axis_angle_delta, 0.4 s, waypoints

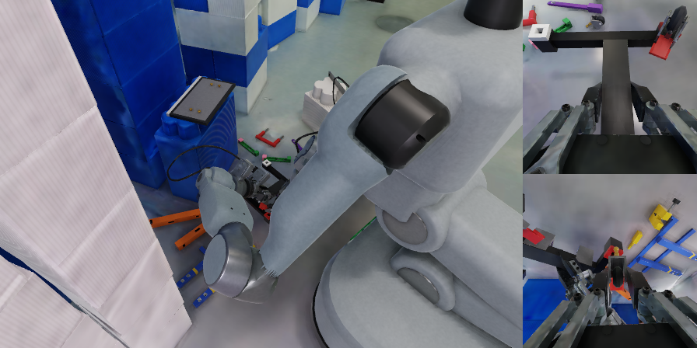R 280 137 164, 37 24 -90, -54 84 0, 22. L 368 69 105, 1 -70 -71, -100 0 -1, 34. Camera -143 566 1000, 50 -44 -75, -66 -75 0

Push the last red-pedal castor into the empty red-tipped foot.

right position: -0.3 -0.1 0.3; rotation: -0.05 -0.21 0.98 15.9; gripper: 0.0
left position: -0.2 -0.2 0.0; rotation: -0.35 0.91 0.22 0.5; gripper: 0.0
